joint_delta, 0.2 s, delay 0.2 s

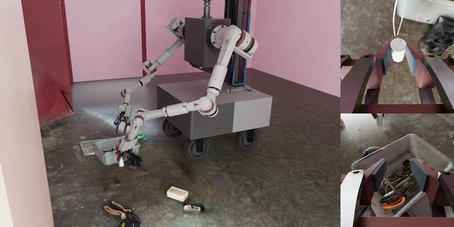R joints 130 -64 -147 -67 80 38 -44, 595 -107 157, 38 64 -67, 84 -54 -3, 45. L joints -120 -73 147 -65 -57 46 40, 666 175 121, 20 -49 -85, -93 -38 0, 26. Torso joints 31. Base. Camera 1009 1711 955, -36 -87 -34, -92 39 0

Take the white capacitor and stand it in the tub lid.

R525423515648717603140499 L493450417612248601942474 B500500501
